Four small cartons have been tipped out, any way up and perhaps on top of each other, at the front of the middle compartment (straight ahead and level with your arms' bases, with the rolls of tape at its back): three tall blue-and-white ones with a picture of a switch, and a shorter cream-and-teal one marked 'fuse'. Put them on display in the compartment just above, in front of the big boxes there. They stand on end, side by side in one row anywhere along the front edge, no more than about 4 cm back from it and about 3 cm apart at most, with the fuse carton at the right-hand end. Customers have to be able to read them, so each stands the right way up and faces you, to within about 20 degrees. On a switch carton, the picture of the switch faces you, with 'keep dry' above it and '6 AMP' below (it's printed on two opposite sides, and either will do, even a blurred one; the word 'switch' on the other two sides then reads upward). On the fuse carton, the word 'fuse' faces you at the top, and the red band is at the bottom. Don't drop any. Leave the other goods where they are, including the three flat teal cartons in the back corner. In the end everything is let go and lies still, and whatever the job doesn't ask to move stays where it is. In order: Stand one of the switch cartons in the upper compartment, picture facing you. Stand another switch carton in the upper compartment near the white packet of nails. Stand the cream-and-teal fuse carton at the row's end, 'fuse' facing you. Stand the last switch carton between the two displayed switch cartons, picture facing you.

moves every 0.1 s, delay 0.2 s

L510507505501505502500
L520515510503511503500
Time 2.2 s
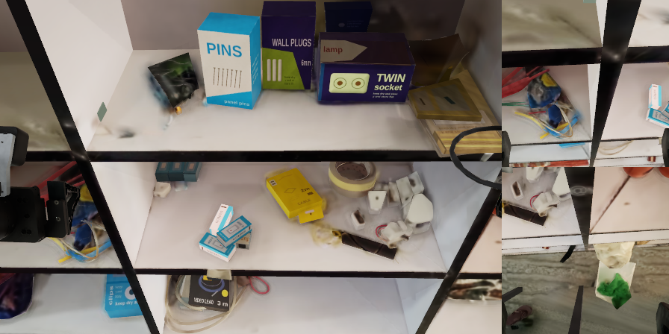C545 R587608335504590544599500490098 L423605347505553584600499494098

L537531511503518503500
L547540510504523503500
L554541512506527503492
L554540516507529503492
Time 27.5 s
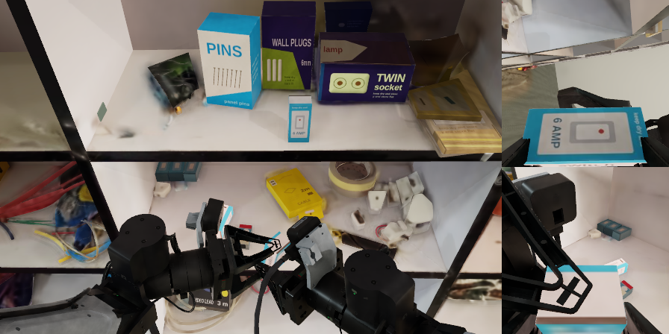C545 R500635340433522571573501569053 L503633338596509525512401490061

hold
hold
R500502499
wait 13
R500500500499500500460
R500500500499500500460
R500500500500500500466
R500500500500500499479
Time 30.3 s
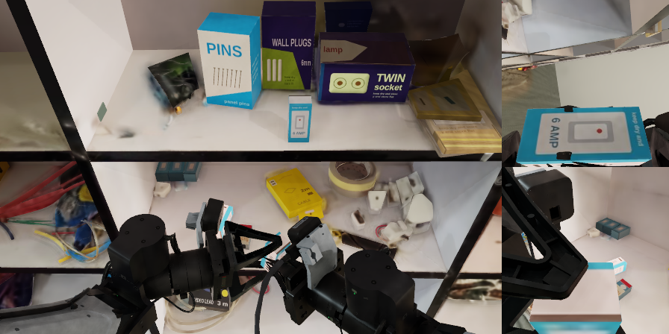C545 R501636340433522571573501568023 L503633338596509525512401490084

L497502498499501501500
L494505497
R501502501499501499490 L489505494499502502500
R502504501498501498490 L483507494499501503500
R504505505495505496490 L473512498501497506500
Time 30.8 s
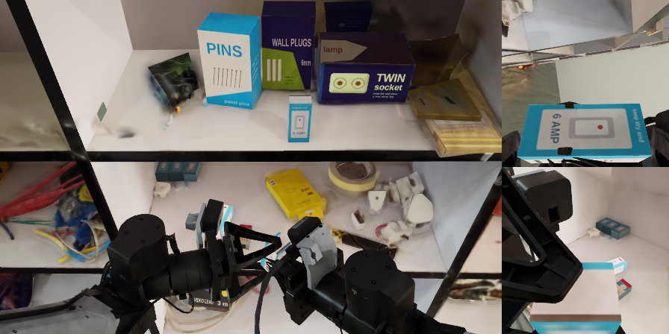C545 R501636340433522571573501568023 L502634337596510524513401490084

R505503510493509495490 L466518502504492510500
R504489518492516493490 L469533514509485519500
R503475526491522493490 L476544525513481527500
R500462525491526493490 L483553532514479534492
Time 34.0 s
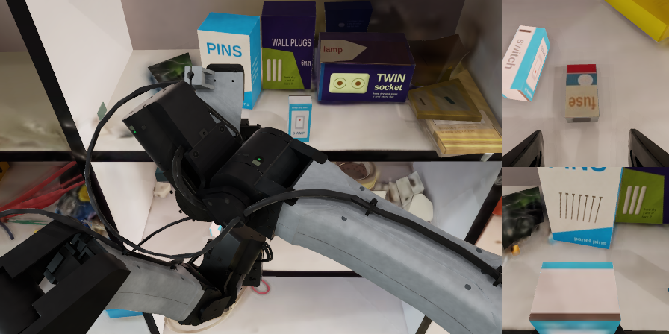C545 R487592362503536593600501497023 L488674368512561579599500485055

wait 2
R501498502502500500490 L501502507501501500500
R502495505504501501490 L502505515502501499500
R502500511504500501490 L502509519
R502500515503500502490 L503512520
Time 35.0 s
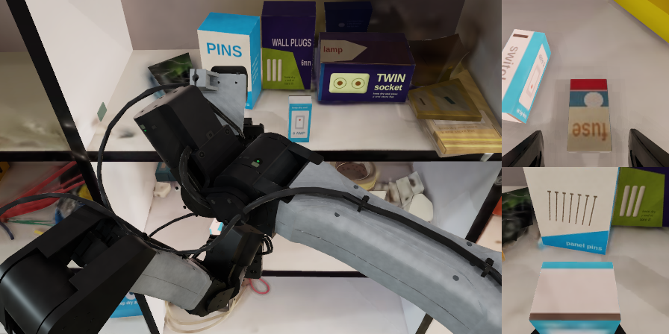C545 R489594368506533594600500494023 L488678376510560579599500487055

R494509509499497500490 L502503502
R494505506499497500490 L502502501
R495502502499497501490 L502501500
R495501501499497502490 L502501500
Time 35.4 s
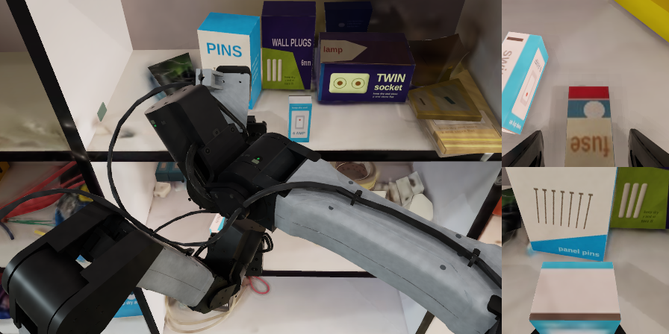C545 R489598372507534594600498493023 L488679377511560580599500487055

R495500500499497502490 L502501500
R495500500499497502490
R495500500499497502490
R495500500499497502490
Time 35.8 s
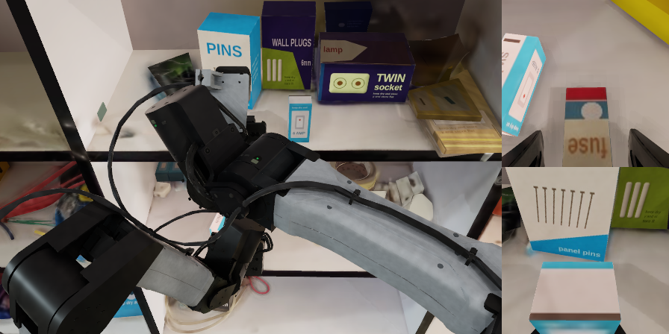C545 R489598372507534594600498493023 L489679377512560579599499486055

R496500500
R497499500
hold
hold
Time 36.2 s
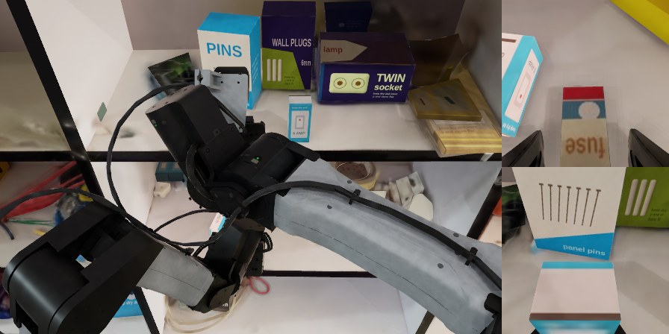C545 R488598372505535594600499495023 L489680377513560579599499485055

hold
hold
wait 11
R501499500500500500531 L499500500500499501460
R501499500500500500530 L500500500500499501460
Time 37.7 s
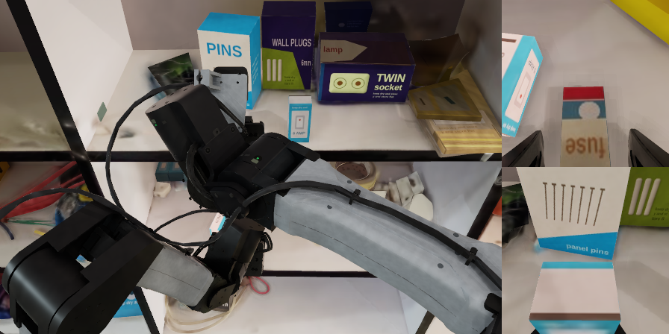C545 R488599372504535594600499496023 L489680377513560579599499485055

R501499500500500500524 L499500500500499501464
L500500500500500501481
L500500499499500501482
L500500499499500500482
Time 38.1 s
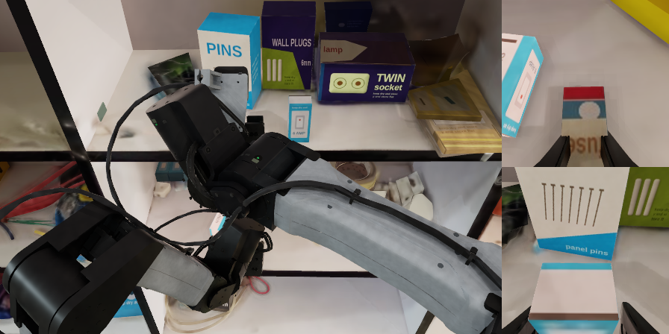C545 R488598372504535594600500496052 L489680377512560579599500485020

R503497494500502500500 L496500494498498501490
R506496489 L492501488496497502490
R505496484 L493497487496498503490
R505496480498501499500 L493494486496500503490
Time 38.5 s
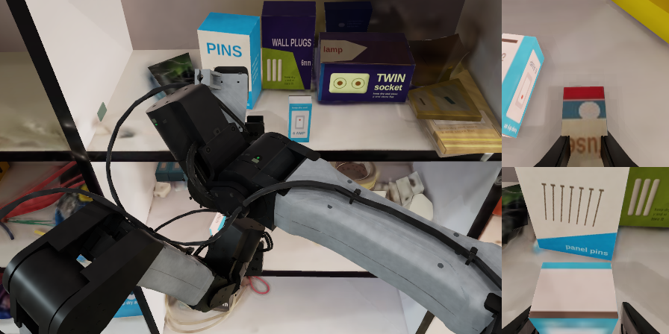C545 R488598372504535594600500495052 L488680377511560579599500486020

R503499466493493500500 L498485480497506504490
R502501455489486501500 L503477475499512504490
R507511452482475503500 L509473474503522506490
R509521455477466504500 L515476476506531507490
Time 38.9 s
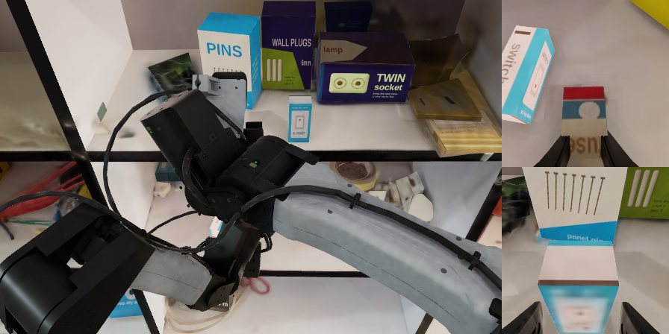C545 R488599366501539592600499499052 L487677373510563577599503485020

R513536459475462502500 L516484477508536510490
R516545461474460500500 L517487478510540510490
R517551458476458499500 L518484478513542510490
R515550453478457500500 L518480479516542509490
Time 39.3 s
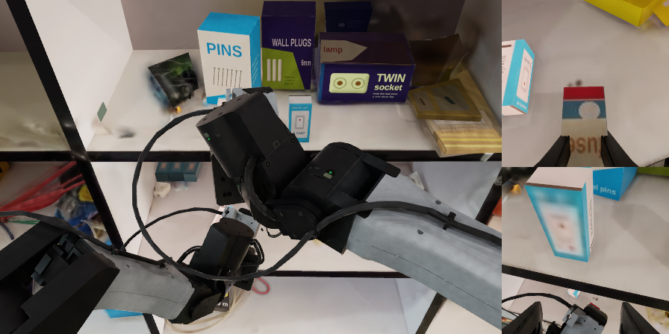C545 R495605356474557578596506527052 L489674366526562574589514457020

R515547449480456503500 L519478477518543508490
R514543448483456505500 L520478473519543507490
R512544448484456508496 L519479469520543506490
R510545448485457510500 L519479466521544505490
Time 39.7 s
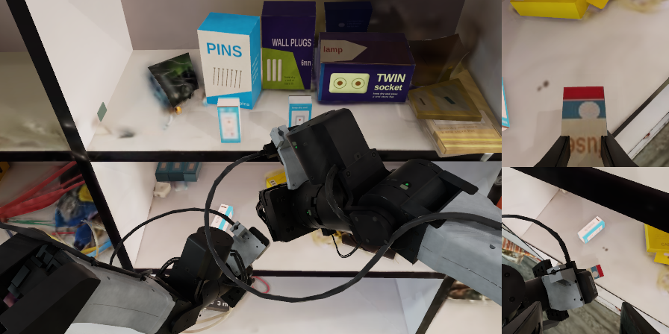C545 R505621346452571552582515555052 L491673360545559567566529430020

R508547449485458514500 L520480462522544504490
R507547449485460517500 L520480460522544503490
R507544451482464521500 L521480456521544501490
R508543453479467524500 L520480454520544500490
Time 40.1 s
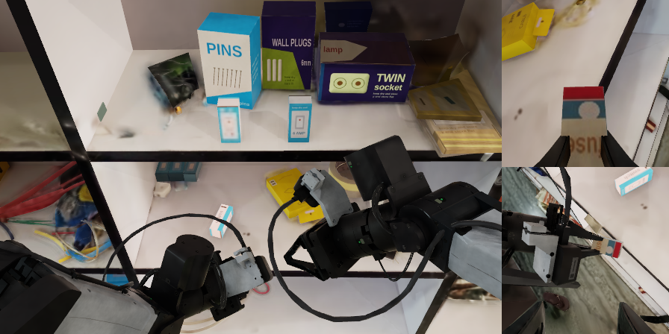C545 R513637336434572522559531574048 L494671350564554554533545417020

R510535468476476527500 L520480453519544499490
R512526480475484530500 L520481451518543498490
R502519493480492526500 L517485454516539497490
R491516501485497520500 L515487457514535497490
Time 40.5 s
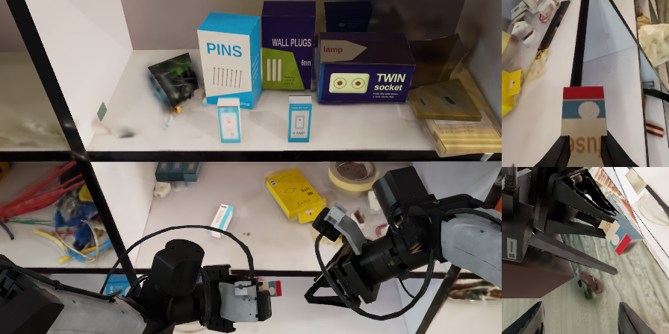C545 R519653332420559493535556575048 L499667340580548536500560420020

R484506497491497513500 L510490468509525497490
R482502492493497509500 L506491477506516497490
R486497489494498507500 L504490485503510496490
R490495489493499506500 L503490488502507496490
